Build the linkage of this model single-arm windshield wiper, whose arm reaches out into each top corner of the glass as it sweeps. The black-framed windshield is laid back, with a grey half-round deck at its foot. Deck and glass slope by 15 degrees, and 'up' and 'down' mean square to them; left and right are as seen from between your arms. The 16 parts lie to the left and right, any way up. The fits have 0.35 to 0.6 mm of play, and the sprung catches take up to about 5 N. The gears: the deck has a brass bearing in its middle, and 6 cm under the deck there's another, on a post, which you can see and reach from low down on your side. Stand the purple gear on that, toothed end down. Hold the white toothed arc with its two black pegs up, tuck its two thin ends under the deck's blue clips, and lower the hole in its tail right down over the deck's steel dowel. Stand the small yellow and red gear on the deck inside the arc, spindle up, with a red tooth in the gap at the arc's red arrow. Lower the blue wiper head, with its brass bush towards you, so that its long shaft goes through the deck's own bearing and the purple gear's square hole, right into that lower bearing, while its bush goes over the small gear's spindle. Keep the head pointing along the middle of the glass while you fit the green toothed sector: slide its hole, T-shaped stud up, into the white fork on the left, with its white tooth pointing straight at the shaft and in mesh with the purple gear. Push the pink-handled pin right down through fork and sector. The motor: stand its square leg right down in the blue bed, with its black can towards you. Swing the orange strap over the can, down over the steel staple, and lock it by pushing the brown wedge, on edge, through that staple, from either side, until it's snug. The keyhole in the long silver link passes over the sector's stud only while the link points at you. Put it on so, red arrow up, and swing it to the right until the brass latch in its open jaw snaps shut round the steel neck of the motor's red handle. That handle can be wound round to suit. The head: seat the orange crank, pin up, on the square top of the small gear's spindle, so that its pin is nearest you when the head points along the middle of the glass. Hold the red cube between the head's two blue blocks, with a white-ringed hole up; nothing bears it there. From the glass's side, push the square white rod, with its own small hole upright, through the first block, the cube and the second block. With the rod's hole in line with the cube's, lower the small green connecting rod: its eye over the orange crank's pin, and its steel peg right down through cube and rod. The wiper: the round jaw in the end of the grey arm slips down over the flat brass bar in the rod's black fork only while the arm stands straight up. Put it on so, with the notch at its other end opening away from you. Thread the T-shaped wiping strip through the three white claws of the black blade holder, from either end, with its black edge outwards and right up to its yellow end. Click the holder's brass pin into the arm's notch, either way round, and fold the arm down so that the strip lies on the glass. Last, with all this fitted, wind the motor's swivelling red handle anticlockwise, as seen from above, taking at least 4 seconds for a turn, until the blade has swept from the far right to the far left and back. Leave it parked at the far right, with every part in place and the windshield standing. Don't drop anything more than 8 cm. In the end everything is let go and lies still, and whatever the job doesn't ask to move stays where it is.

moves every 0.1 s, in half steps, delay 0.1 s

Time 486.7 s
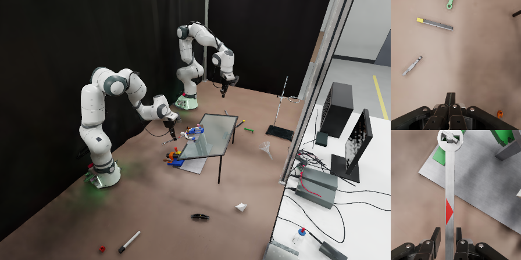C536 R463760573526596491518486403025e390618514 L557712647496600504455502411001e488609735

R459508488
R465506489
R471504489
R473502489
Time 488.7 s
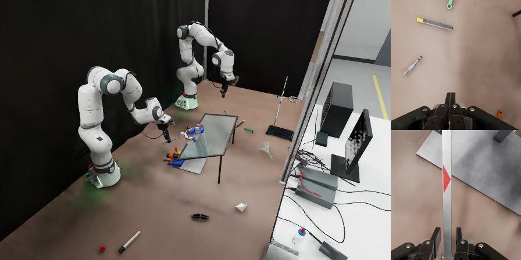C536 R453763570529595492517487402025e386616513 L557712647496600504455502411001e488609735

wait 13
R504506502
R506508503500500496500
R508512503
R508514505501500494500
R506512505
R506508505
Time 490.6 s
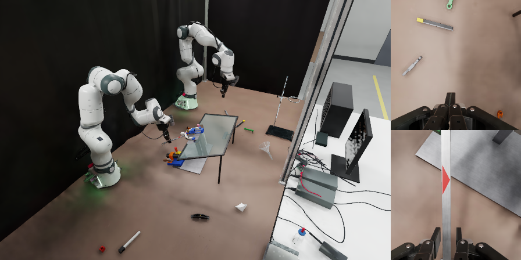C536 R453764570531595492517487402025e387616513 L557712647496600504455502411001e488609735

R505504507
R507500507
R506500505
R506500505
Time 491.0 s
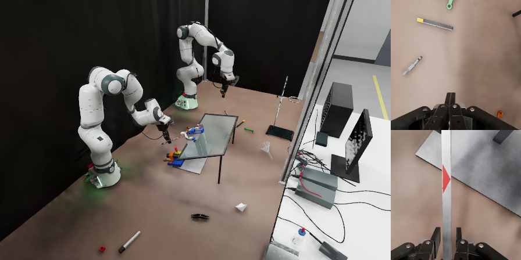C536 R453764570532595492516487402025e387617514 L557712647496600504455502411001e488609735

R504502502
R504502502
hold
hold
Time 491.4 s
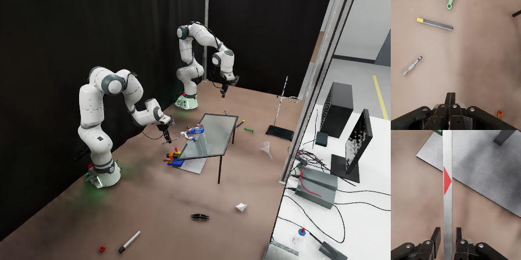C536 R454765570532595493517487402025e387617514 L557712647496600504455502411001e488609735

hold
R500500500500500500475
R498498498500500500475
R498498498500500500476
